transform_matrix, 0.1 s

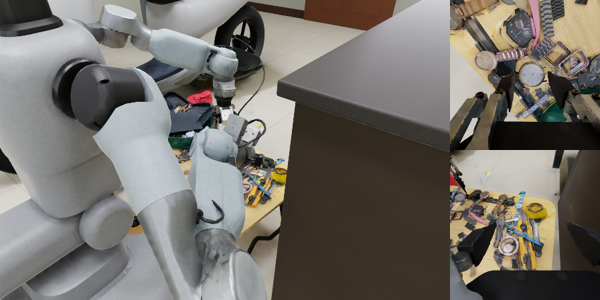R 423 -214 157, 81 12 -58, 13 -99 -2, 92. L 565 38 48, -3 -4 -100, -78 62 0, 44. Camera -276 -670 752, 63 53 -56, 64 -77 0
right matrix: 0.573 0.130 0.810 0.423 0.059 -0.991 0.117 -0.214 0.818 -0.019 -0.575 0.157; gripper: 0.092
left matrix: -0.624 -0.781 -0.029 0.565 -0.779 0.625 -0.043 0.038 0.051 -0.004 -0.999 0.048; gripper: 0.044

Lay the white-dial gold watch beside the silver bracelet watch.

left matrix: -0.622 -0.783 -0.029 0.563 -0.782 0.622 -0.042 0.039 0.051 -0.004 -0.999 0.048; gripper: 0.000
